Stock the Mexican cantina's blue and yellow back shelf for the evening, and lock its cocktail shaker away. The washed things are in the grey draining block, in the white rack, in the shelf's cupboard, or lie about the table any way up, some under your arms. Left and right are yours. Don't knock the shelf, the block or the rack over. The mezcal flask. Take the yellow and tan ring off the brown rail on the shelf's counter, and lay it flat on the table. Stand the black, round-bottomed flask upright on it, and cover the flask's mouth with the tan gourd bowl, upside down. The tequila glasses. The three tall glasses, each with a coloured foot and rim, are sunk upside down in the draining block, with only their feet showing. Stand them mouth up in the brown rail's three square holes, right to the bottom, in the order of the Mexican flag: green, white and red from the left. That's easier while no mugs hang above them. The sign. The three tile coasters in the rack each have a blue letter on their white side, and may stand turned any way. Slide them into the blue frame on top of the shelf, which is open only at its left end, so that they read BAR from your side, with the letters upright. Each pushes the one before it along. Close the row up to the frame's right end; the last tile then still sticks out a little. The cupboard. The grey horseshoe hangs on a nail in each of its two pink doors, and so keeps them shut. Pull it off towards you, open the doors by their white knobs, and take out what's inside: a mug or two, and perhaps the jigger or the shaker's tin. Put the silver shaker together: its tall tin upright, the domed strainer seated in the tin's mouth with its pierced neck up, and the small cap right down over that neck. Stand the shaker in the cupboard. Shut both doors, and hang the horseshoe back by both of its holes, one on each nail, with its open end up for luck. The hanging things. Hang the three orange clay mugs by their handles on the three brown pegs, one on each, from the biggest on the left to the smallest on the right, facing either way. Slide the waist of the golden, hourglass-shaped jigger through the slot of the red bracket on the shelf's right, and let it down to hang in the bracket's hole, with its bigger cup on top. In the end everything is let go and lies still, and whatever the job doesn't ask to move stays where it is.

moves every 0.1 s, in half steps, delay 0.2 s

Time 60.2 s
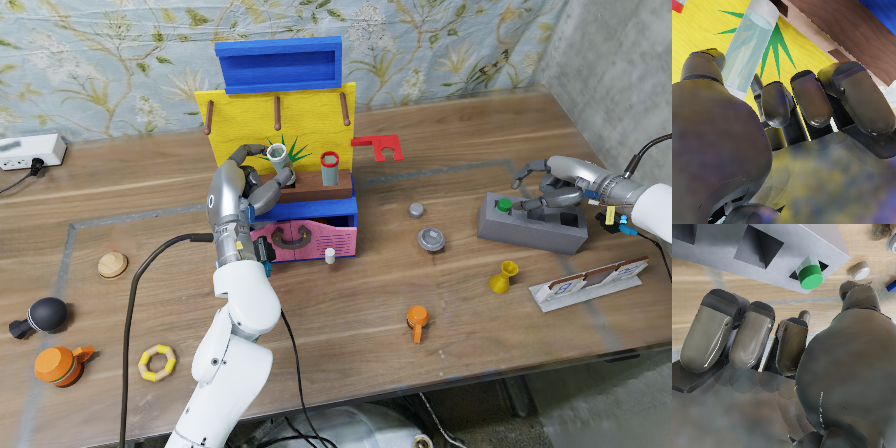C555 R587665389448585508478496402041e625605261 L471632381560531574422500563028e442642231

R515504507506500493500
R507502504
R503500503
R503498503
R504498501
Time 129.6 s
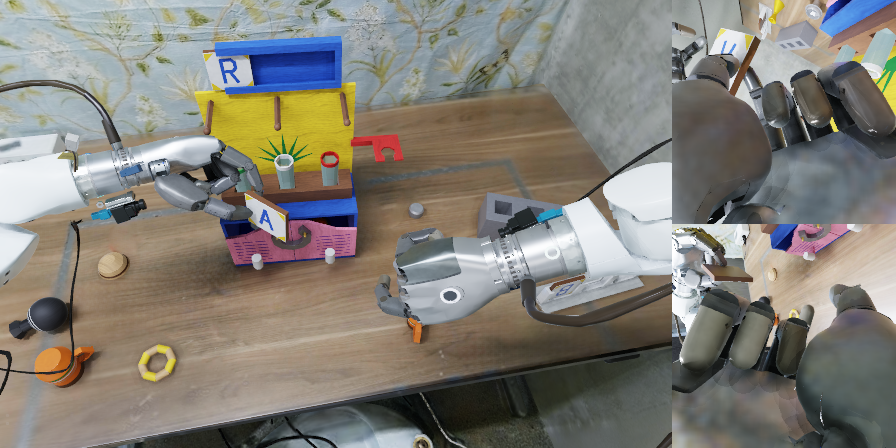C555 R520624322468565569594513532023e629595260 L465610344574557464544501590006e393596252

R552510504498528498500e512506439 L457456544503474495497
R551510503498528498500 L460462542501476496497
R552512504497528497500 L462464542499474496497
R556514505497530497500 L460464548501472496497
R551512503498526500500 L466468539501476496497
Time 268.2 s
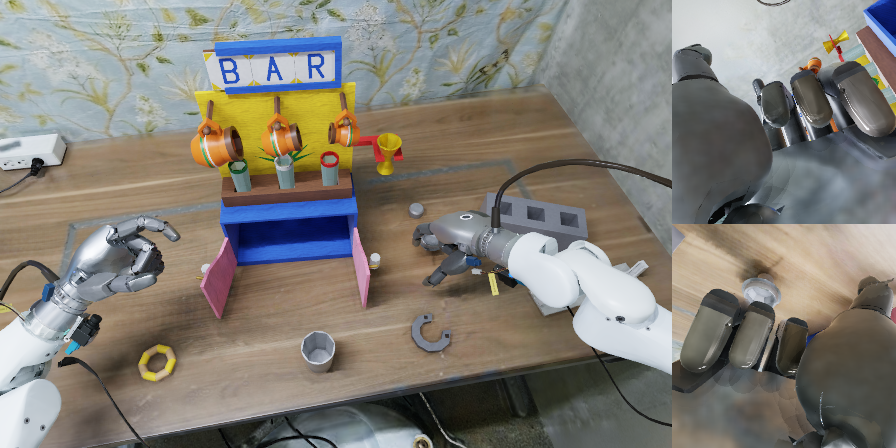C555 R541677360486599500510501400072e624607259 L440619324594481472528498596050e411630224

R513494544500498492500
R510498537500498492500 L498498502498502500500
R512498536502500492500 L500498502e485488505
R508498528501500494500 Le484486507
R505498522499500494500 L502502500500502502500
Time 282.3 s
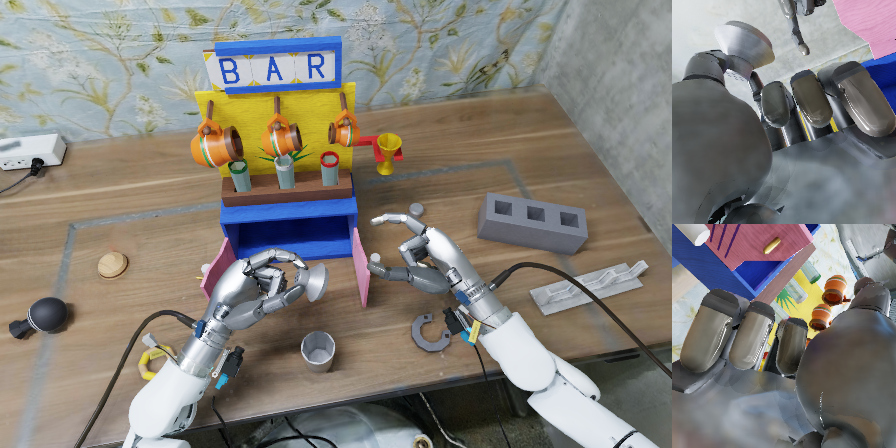C555 R515649350403521511491508401066e607631241 L484636325597477493509509599023e424638210

R538532558494502474500 L502520490500500525490
R537532556495502476500 L502520492500500525490
R540534558495504476500 L502518492500498525490
R540538558494504474500 L504518493500498525490
R540534558494502474500 L504520491500500525490
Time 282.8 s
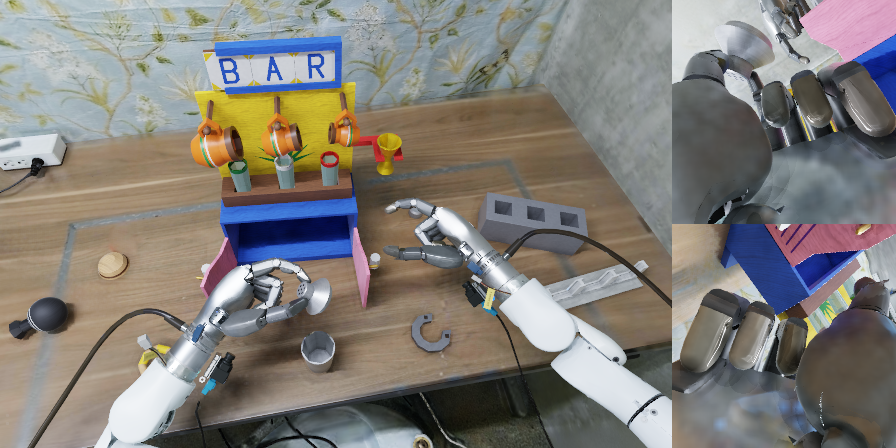C555 R522658363410541510491505401066e612627248 L485642323600500494506511599023e417634207

R540532558494502474500 L504520491500500525490
R542536559494502474500 L502520492500498525490
R538536556493502476500 L504518491501498523490
R538538556494502474500 L504518491500500525490
R538538558494502474500 L504518491500500525490
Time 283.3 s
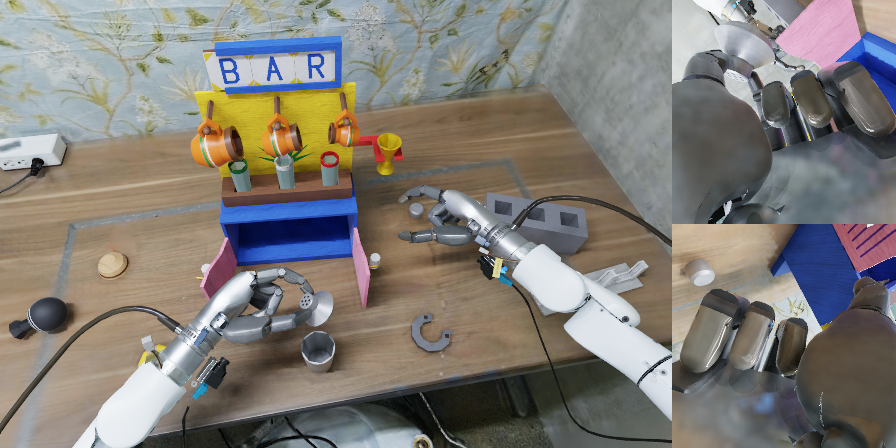C555 R531666375419559508491501400066e613623257 L486647321598519495503511599023e412630204

R538534558493504476500 L504516493502498525490
R538534558493504476500 L506518491500498525490
R538536558494502474500 L507518489500500525490
R538536556494502474500 L504518491501500523490
R540534558493502476500 L504518491501498523490
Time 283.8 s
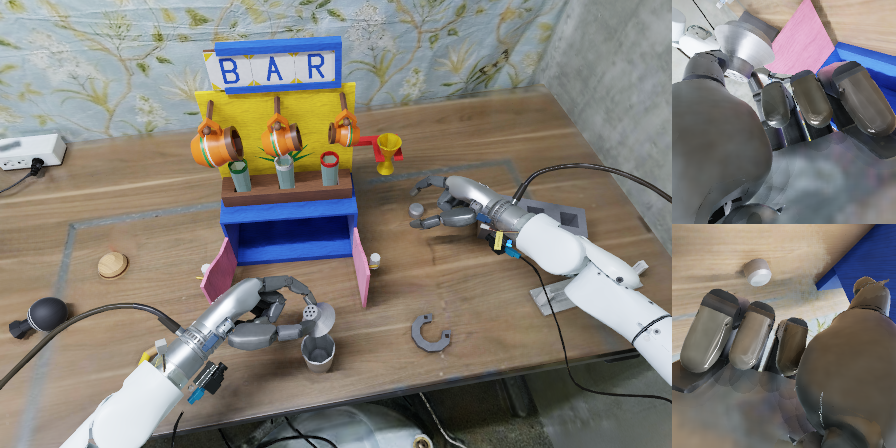C555 R539675388434575505489497401066e611621268 L487653319591541496499511599023e408626200

R538534556493502476500 L506520491500498525490
R533530553493504478500 L508514492501500523490
R521520535495504487500 L505508495501500513490
R511508517 L506518491499500520490
R507504504 L507530487500500529490
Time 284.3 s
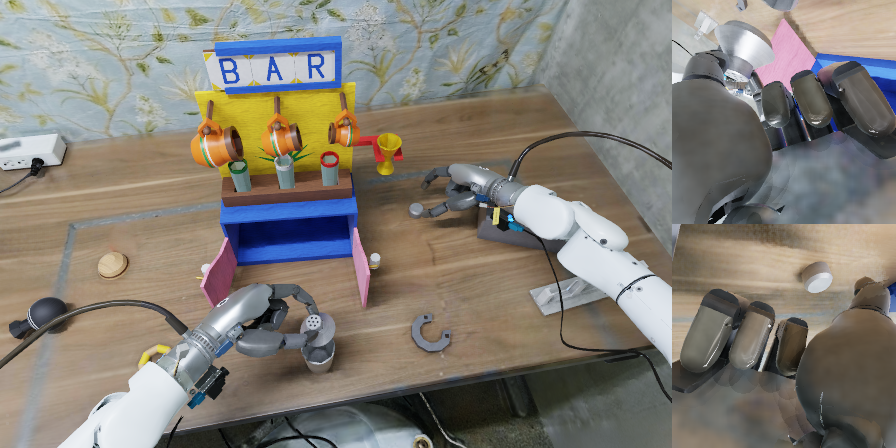C555 R546682400449586502487494401066e606618278 L488657318582558498496510599023e405623199

R506504501 L511516488501500521490
R504504501 L510514492500500508490
R504504501 L505518495
R504504499 L500520498499500504490
R504504499 L500518500
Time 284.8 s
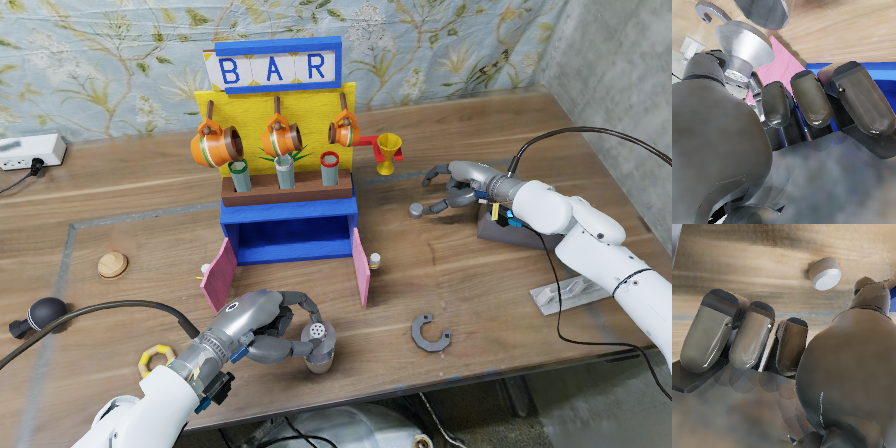C555 R546683400450586502487494401066e606618280 L489663316572569498494509599023e405622199

R504504501 L502516500
R504504501 L502516500
R504504499 L502516498500500502490
R506504499 L500510500
R506502499
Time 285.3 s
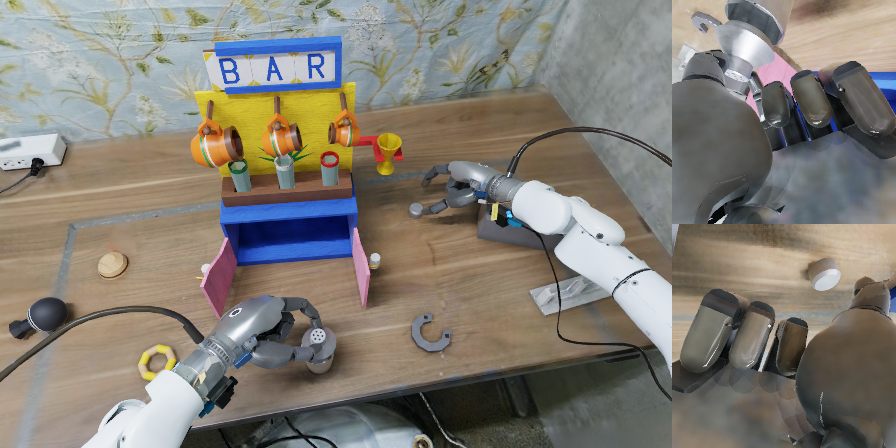C555 R546683400450586502487494401066e605618280 L489667316571571498494509599023e405623199

R506502501
R506502501
R506502501
R506502499
R506504499
R504502499
R504502501
R504502501
R504502501
R504502501
R504502501
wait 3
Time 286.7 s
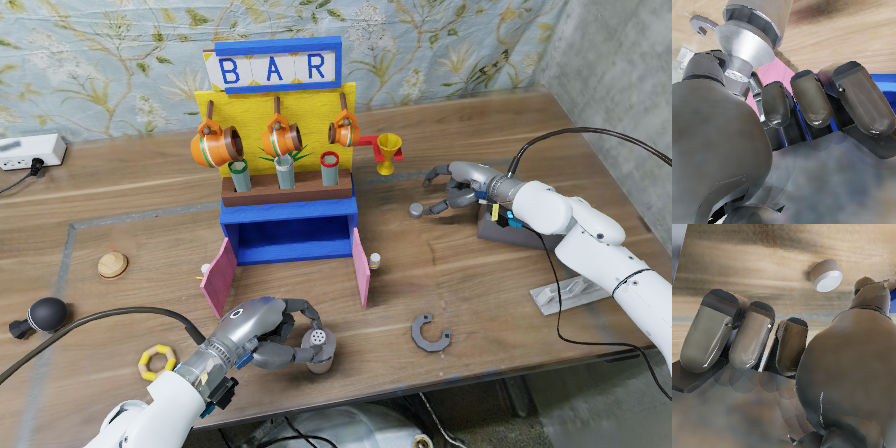C555 R547683400450586502486494401066e605618280 L489667316571571498494509599023e405623199

hold
L498498500502500500490
L496498499
L497506497
L498514498
L499514496
L501512496
L500512498
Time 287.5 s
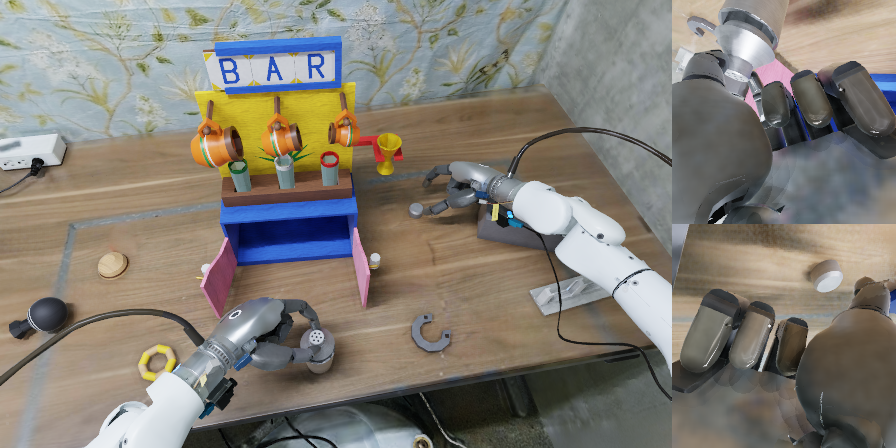C555 R547683400450587502486494401066e605618280 L488669316570571499493508599023e405623199

L502512498
L502512500
L502512500
L500512500
L500508498
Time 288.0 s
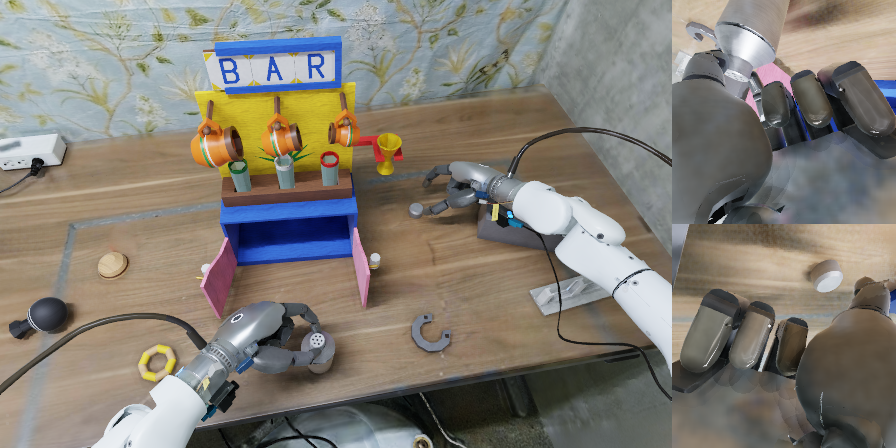C555 R547683400450587502486494401066e605618280 L488671316571571499494508599023e406624199

L500500500
hold
hold
hold
hold
